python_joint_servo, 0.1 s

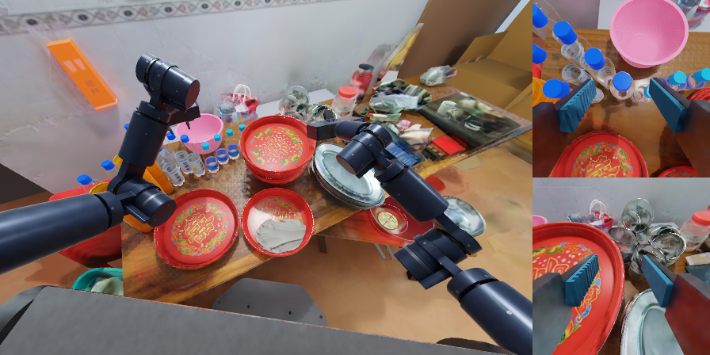R joints 151 -99 40 63 9 -58 -146, 763 -114 285, 81 31 -50, 37 -93 2, 45. L joints -140 -103 113 -83 20 115 -50, 670 398 288, 43 30 -85, 58 -82 0, 55. Torso joints 554. Base. Head 7 53. Camera 154 11 715, 60 7 -79, 12 -99 0
right.servo_j([2.640, -1.735, 0.701, 1.093, 0.159, -1.014, -2.555])
right.gripper.move(0.045)
left.servo_j([-2.438, -1.797, 1.972, -1.446, 0.347, 2.014, -0.867])
left.gripper.move(0.055)
torso.move(0.554)
base.move(0.000, 0.000, 0.000)
head.move(0.118, 0.917)

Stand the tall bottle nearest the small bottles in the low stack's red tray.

right.gripper.move(0.044)
left.servo_j([-2.362, -1.770, 1.960, -1.391, 0.346, 1.889, -0.886])
left.gripper.move(0.056)
